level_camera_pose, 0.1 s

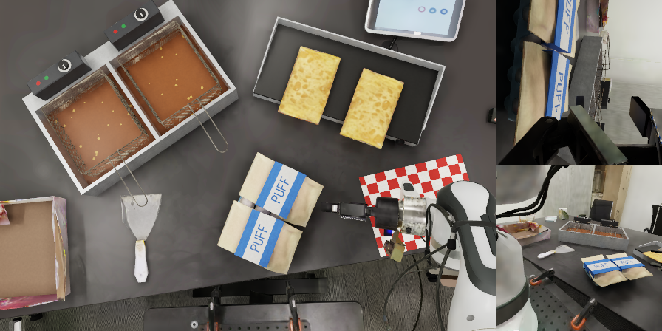R 148 904 17, -96 24 10, -24 -97 -1, 50. Camera 1072, -5 99 13, 100 5 0
R537726254404524510476403499050

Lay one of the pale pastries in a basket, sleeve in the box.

R543732251402518508482402507050
